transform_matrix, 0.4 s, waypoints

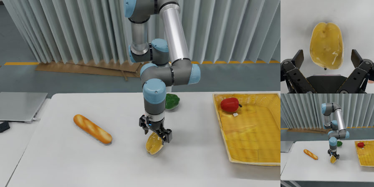R 570 320 73, 0 0 -100, -4 -100 0, 88. Camera 969 579 824, -55 -45 -70, -58 81 -6
matrix: 0.999 -0.036 0.001 0.570 -0.036 -0.999 -0.003 0.320 0.001 0.003 -1.000 0.073; gripper: 0.088

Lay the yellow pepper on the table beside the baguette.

matrix: 0.999 -0.036 -0.002 0.569 -0.036 -0.999 -0.005 0.318 -0.002 0.005 -1.000 0.032
